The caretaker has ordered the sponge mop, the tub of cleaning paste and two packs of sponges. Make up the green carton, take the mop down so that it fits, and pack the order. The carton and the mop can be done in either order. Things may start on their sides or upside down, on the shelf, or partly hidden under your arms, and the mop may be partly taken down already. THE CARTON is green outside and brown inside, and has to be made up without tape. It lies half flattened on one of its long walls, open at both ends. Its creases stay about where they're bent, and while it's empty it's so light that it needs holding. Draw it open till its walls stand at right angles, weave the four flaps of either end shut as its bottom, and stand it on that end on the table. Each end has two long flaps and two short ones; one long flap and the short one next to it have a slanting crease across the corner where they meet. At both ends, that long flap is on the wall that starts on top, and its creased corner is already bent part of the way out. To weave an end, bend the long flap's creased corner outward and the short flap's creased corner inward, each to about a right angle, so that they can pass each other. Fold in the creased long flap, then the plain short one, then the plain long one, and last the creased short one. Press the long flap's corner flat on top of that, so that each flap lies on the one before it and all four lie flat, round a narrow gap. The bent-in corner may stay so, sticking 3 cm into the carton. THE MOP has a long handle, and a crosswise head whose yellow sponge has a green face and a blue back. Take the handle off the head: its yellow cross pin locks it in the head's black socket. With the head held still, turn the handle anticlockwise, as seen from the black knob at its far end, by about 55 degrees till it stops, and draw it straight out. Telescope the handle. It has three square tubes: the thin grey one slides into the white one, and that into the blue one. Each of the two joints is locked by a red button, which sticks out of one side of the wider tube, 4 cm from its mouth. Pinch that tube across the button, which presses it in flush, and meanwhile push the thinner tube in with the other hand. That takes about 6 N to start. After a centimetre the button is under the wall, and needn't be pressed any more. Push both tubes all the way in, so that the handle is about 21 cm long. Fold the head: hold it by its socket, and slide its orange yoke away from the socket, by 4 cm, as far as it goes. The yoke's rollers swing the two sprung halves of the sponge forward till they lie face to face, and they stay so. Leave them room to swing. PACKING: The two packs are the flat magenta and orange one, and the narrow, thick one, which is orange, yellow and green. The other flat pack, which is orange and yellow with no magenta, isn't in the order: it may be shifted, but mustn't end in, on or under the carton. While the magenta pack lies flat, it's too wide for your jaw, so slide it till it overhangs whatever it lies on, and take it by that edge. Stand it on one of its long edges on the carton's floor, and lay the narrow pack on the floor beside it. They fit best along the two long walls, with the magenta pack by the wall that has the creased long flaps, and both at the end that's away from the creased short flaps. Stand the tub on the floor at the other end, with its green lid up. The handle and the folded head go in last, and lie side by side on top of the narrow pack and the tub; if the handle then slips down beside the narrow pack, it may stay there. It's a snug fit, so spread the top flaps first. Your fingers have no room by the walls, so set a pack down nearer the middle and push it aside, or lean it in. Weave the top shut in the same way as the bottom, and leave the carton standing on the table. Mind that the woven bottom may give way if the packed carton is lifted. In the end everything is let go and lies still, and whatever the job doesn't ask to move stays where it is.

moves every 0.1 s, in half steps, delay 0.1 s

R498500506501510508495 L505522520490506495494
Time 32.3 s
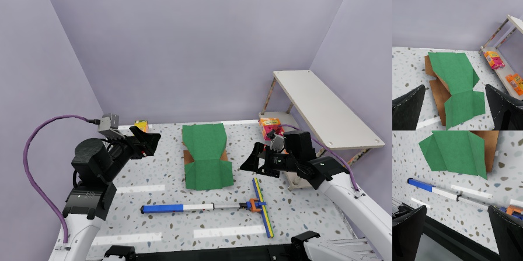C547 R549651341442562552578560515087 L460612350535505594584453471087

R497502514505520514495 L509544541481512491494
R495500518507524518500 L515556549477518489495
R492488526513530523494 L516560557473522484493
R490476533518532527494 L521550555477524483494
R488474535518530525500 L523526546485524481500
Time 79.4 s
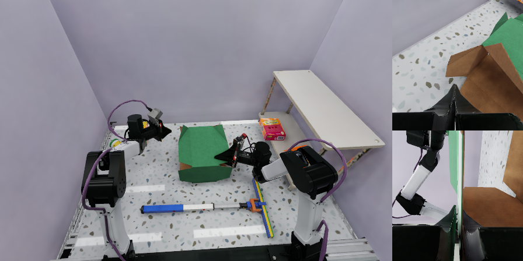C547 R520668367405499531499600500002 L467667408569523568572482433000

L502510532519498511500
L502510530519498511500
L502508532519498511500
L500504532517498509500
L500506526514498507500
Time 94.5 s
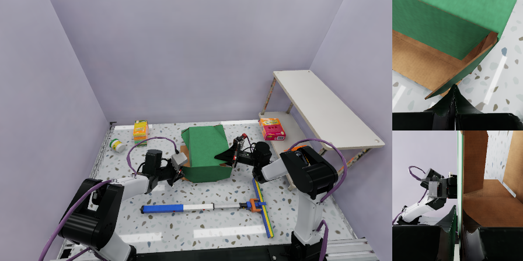C547 R520668367405499532499600500002 L489690358575551543552496414000

L541462553515496487500
L493468552515496487500
L460474556517496487500
L446476559519498485500
L428486556517500487500
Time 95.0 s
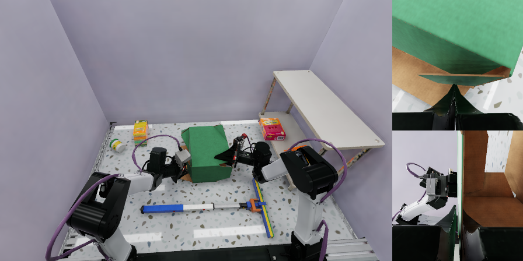C547 R520668367405499532499600500002 L489690362575548546554496416000

L427494546515506487500
L436498536513510489500
L459508548515510487500
L484512559517512485500
L502514564517512485500
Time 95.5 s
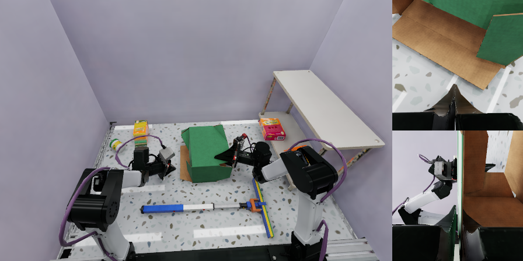C547 R520668367405499532499600500002 L474694369576543549556495417000

L505502552517510487500
L501490552519506489500
L499484552521506489500
L499488554519504489500
L495496546515504489500
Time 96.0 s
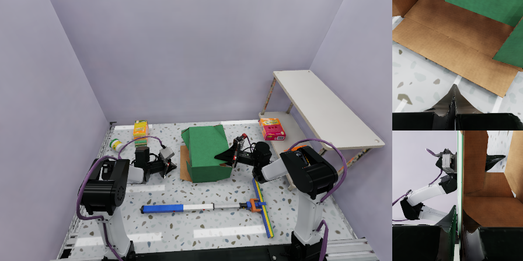C547 R520668367405499532499600500002 L474698375579538549554497416000

L496494540511504489500
L498490540511504489500
L498490540511502489500
L498492538509502491500
L498494532507502490500
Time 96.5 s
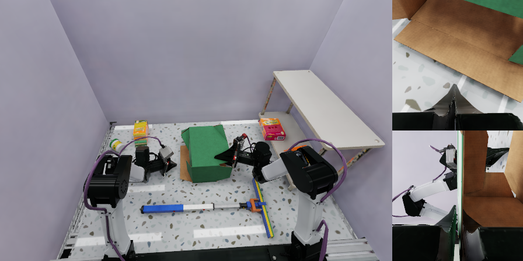C547 R520668367405499532499600500002 L474700378580535549553498415000

L496492526506502492500
L497492522504502492500
L497492518502502494500
L497492518502500494500
L497492518502500494500
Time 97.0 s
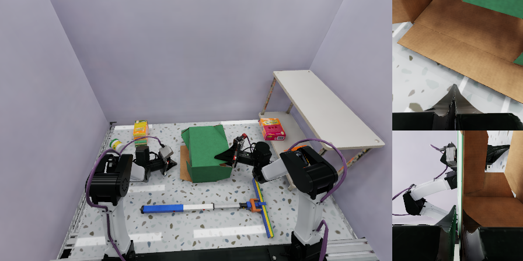C547 R520668367405499532499600500002 L474700380580533549553499415000

L497494514502500494500
L497494510
L500494504
L502494502
L502496500
